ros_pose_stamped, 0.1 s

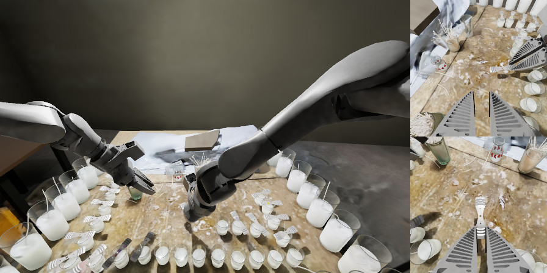R 447 67 90, 35 21 -91, 52 -86 0, 18. L 509 230 178, 21 -46 -86, -91 -42 0, 32. Base. Camera 46 25 678, 87 -1 -50, -1 -100 1
right_pose: {position: {x: 0.4466, y: 0.0672, z: 0.0899}, orientation: {x: -0.942, y: -0.262, z: -0.200, w: 0.055}}
right_gripper: {position: 0.0176}
left_pose: {position: {x: 0.5091, y: 0.2296, z: 0.1780}, orientation: {x: 0.814, y: -0.520, z: 0.218, w: 0.141}}
left_gripper: {position: 0.0322}
base: {forward: 0.0000, left: 0.0000, turn_left: 0.000}

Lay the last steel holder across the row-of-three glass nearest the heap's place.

right_pose: {position: {x: 0.4463, y: 0.0670, z: 0.1006}, orientation: {x: -0.942, y: -0.262, z: -0.200, w: 0.055}}
right_gripper: {position: 0.0166}
left_gripper: {position: 0.0326}
